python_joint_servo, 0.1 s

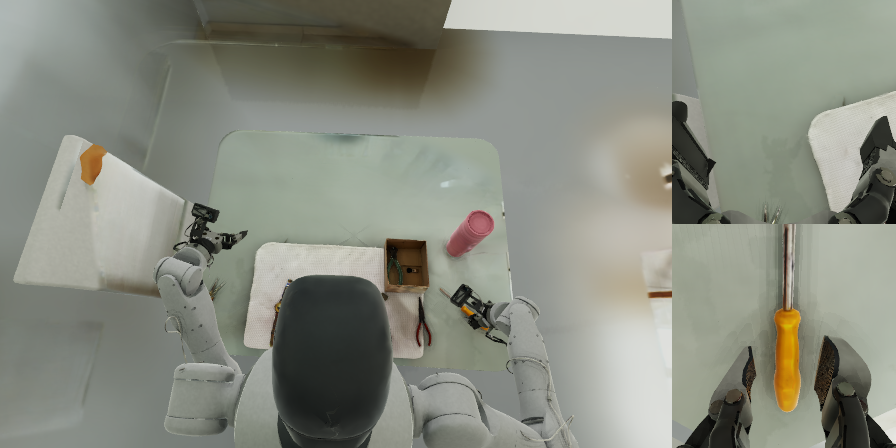R joints -115 -31 107 -100 -49 -47 52, 268 -453 22, 16 20 -97, 78 -63 0, 51. L joints 82 -86 -117 -118 60 -34 -70, 461 340 220, 80 -23 -56, -27 -96 2, 121. Camera 65 -16 1336, 35 2 -94, 6 -100 0
right.servo_j([-2.016, -0.548, 1.860, -1.739, -0.857, -0.823, 0.912])
right.gripper.move(0.051)
left.servo_j([1.431, -1.493, -2.049, -2.052, 1.050, -0.599, -1.225])
left.gripper.move(0.121)

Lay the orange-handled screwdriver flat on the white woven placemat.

right.servo_j([-2.032, -0.486, 1.815, -1.718, -0.858, -0.773, 0.833])
right.gripper.move(0.050)
